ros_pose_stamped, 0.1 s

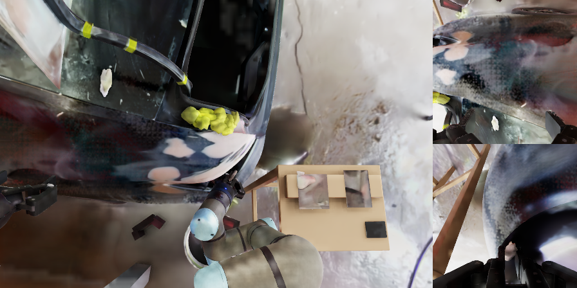R 504 -71 872, 60 -27 -75, 38 92 -3, 15. L 375 358 1380, 50 0 -87, -1 100 -1, 87. Camera 339 38 2003, 23 -3 -97, 12 -99 6
right_pose: {position: {x: 0.5038, y: -0.0707, z: 0.8722}, orientation: {x: 0.176, y: 0.919, z: -0.080, w: 0.342}}
right_gripper: {position: 0.0155}
left_pose: {position: {x: 0.3746, y: 0.3581, z: 1.3801}, orientation: {x: -0.004, y: 0.966, z: -0.003, w: 0.259}}
left_gripper: {position: 0.0871}

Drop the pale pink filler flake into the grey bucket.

right_pose: {position: {x: 0.5040, y: -0.0706, z: 0.8813}, orientation: {x: 0.177, y: 0.919, z: -0.080, w: 0.343}}
right_gripper: {position: 0.0000}
